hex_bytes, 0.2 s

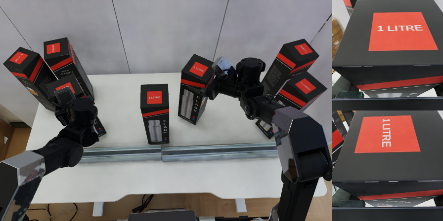R 99 614 468, -82 27 51, 53 -1 85, 84. L -315 613 388, -50 27 82, 86 1 52, 87. Camera 891, -1 87 49, 100 1 0

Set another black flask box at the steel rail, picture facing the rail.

7D470A7CD9957F479B3497C293274F6CF7F986F2C5
